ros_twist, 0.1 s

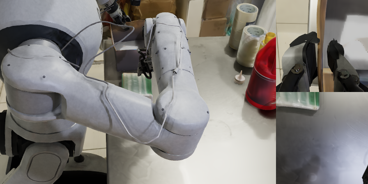R 302 77 179, 3 44 -90, 100 -5 0, 119. L 237 525 87, 50 9 -86, 3 -100 -9, 10. Camera 146 -758 874, 8 73 -68, 99 -11 0

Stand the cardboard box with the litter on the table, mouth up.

right_twist: {linear: {x: -0.002, y: -0.001, z: -0.010}, angular: {x: 0.00, y: 0.00, z: 0.00}}
right_gripper: {position: 0.120}
left_twist: {linear: {x: -0.001, y: -0.004, z: -0.011}, angular: {x: 0.00, y: 0.00, z: 0.00}}
left_gripper: {position: 0.007}
